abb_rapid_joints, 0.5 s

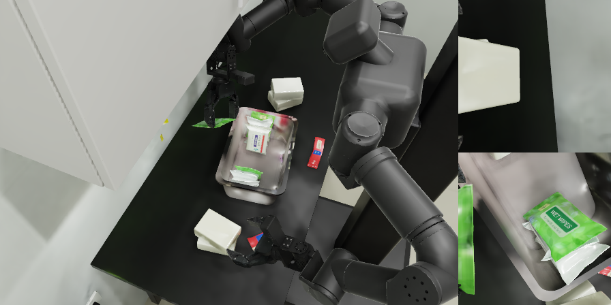R joints 93 -146 -80 -89 -11 -19 62, 405 28 182, -21 41 -89, 40 86 31, 93. L joints 85 44 21 -128 36 -19 7, 225 353 117, 87 -15 -47, -17 -99 0, 108. Camera 59 803 1167, 23 -55 -80, -92 -39 1
T_ROB_R: MoveAbsJ [93.2,-146.5,-80.1,-88.8,-11.0,-18.7,61.8], vmax, fine, tool0;
T_ROB_R: g_MoveTo 92.8;
T_ROB_L: MoveAbsJ [85.0,44.2,21.0,-128.3,35.9,-18.6,6.7], vmax, fine, tool0;
T_ROB_L: g_MoveTo 108.0;

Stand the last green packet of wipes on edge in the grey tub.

T_ROB_R: MoveAbsJ [92.8,-130.4,-83.5,-117.3,-37.2,9.8,47.2], vmax, fine, tool0;
T_ROB_R: g_MoveTo 66.6;
T_ROB_L: g_MoveTo 107.9;
